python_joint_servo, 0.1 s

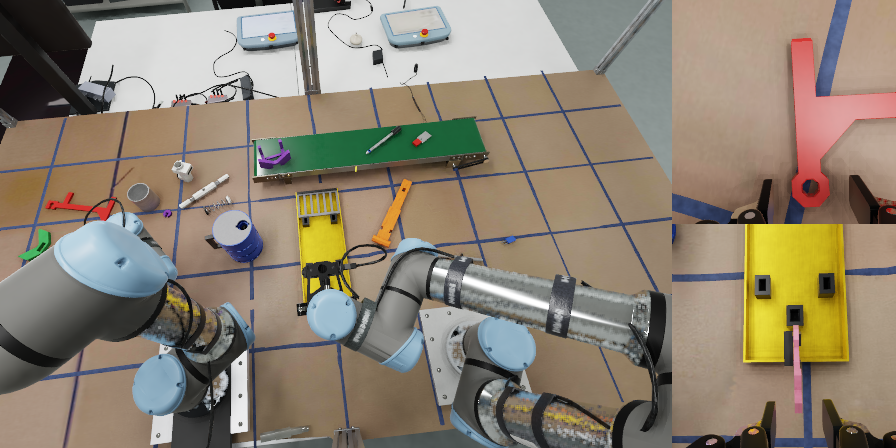R joints 149 -103 130 -127 -102 59, 140 9 173, 24 1 -97, 1 -100 -1, 34. L joints -54 -93 -147 -24 103 -68, 319 523 21, -7 25 -97, 96 27 0, 54. Camera -36 -11 1019, 42 -3 -91, -11 -99 -2
right.servo_j([2.603, -1.800, 2.262, -2.211, -1.774, 1.025])
right.gripper.move(0.034)
left.servo_j([-0.935, -1.624, -2.560, -0.420, 1.805, -1.189])
left.gripper.move(0.054)

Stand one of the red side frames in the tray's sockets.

left.servo_j([-0.931, -1.639, -2.562, -0.401, 1.805, -1.188])
